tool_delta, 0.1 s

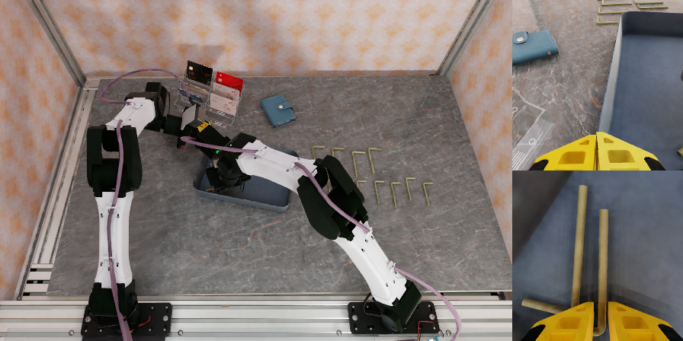R -87 937 500, -18 96 21, 90 7 43, 10. L -128 898 635, 92 39 -1, -2 3 -100, 0. Camera 952, 0 87 50, 100 0 0

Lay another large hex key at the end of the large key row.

R491499521499496498499 L477505511497496497500
